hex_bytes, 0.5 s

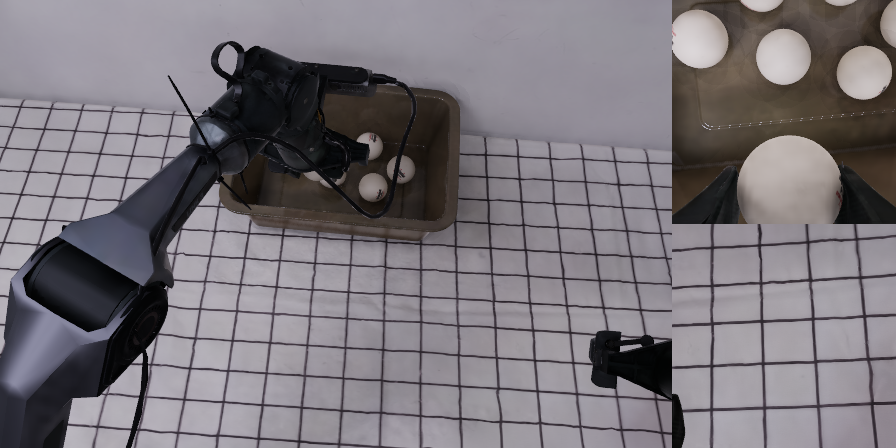R 328 672 237, 4 87 48, 100 0 -10, 100. L -22 687 482, 14 96 25, 98 -10 -19, 39. Camera 815, 0 86 51, 100 0 0

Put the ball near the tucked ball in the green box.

80080080080080080000578C76DBA085E741782A78
